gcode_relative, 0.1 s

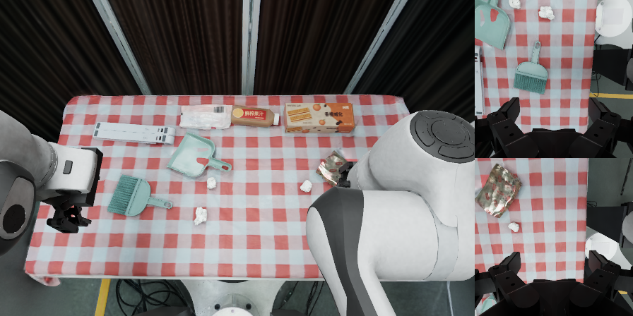R 325 -254 300, -1 0 -100, -100 -2 1, 85. L 335 260 309, 1 -1 -100, -100 -1 -1, 85. Camera 187 -48 897, 39 2 -92, 2 -100 -1

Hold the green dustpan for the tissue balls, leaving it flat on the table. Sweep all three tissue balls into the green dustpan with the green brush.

T1 G91 G1 X12.6 Y17.0 Z-13.9 A2.3 B-0.3 C-1.8 S84.9
T2 G91 G1 X3.9 Y-4.6 Z-13.4 A1.5 B0.1 C-0.9 S84.9
